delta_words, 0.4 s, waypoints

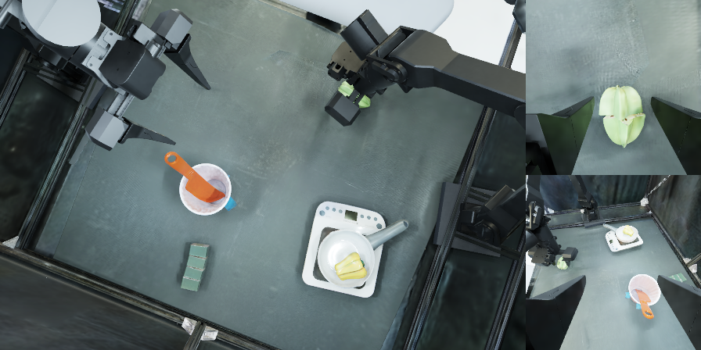R -105 463 125, 67 63 -40, -52 2 -85, 86. L 194 741 250, -16 98 12, 60 -1 80, 68. Camera 774, 0 100 8, 100 0 0

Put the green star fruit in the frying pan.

R right 0 tipaway 0 L down 1 tipaway 0 close 29
